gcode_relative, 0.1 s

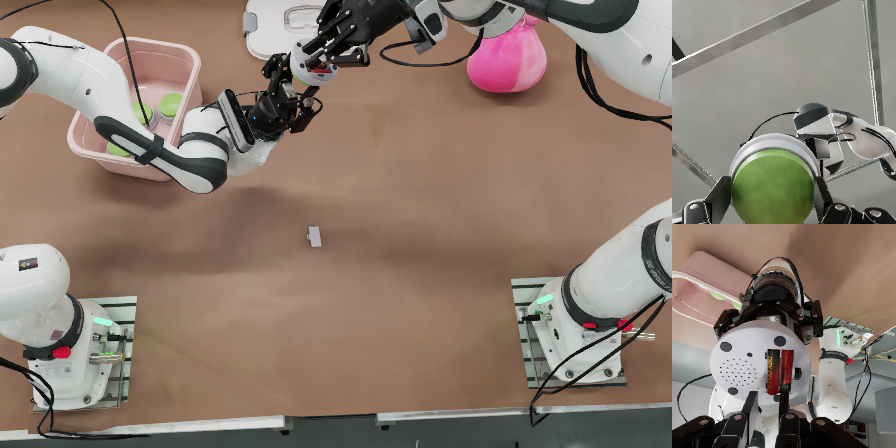R 331 -8 470, -12 79 -60, -96 -26 -14, 18. L 344 6 414, 1 -50 87, -91 -37 -20, 66. Camera -272 -23 1195, 39 -1 -92, -5 -100 -1

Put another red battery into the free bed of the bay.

T1 G91 G1 X0.0 Y-0.5 Z0.3 A0.1 B-0.1 C-0.1 S22.7
T2 G91 G1 X0.0 Y0.0 Z0.0 A0.0 B0.0 C0.0 S27.5
